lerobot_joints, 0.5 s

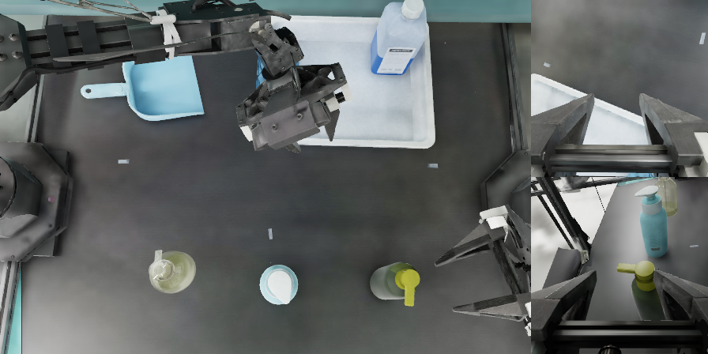R joints 59 -45 76 81 -39 -48, -129 -227 186, -27 91 -31, 95 21 -23, 54. L joints 19 22 -8 -33 63 107, 71 -53 154, -38 -40 -83, -30 90 -30, 43. Camera -160 5 803, 26 1 -97, 2 -100 -1
{"right_j1.pos": 58.8, "right_j2.pos": -45.3, "right_j3.pos": 75.6, "right_j4.pos": 80.7, "right_j5.pos": -39.2, "right_j6.pos": -48.0, "right_grip.pos": 84, "left_j1.pos": 19.5, "left_j2.pos": 22.2, "left_j3.pos": -8.0, "left_j4.pos": -33.3, "left_j5.pos": 62.9, "left_j6.pos": 107.5, "left_grip.pos": 67}

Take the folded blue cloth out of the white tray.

{"right_j1.pos": 40.5, "right_j2.pos": -46.1, "right_j3.pos": 71.4, "right_j4.pos": 65.5, "right_j5.pos": -21.1, "right_j6.pos": -42.7, "right_grip.pos": 83, "left_j1.pos": 25.2, "left_j2.pos": 14.8, "left_j3.pos": 2.6, "left_j4.pos": -29.9, "left_j5.pos": 57.9, "left_j6.pos": 118.0, "left_grip.pos": 65}
